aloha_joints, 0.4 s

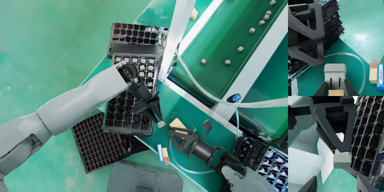R joints -19 -59 57 118 -108 -12 8, 437 -27 230, 37 91 -18, 34 -32 -89, 43. L joints 55 37 -79 -77 51 -45 91, 472 28 215, -69 -69 -24, -55 70 -45, 17. Camera 404 68 918, 20 5 -98, 19 -98 -1
[0.952, 0.652, -1.374, -1.343, 0.887, -0.788, 1.581, 0.19, -0.338, -1.026, 0.993, 2.053, -1.877, -0.214, 0.143, 0.48]

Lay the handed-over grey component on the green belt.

[0.949, 0.645, -1.367, -1.354, 0.901, -0.793, 1.581, 0.11, -0.337, -1.028, 0.992, 2.054, -1.874, -0.211, 0.142, 0.48]
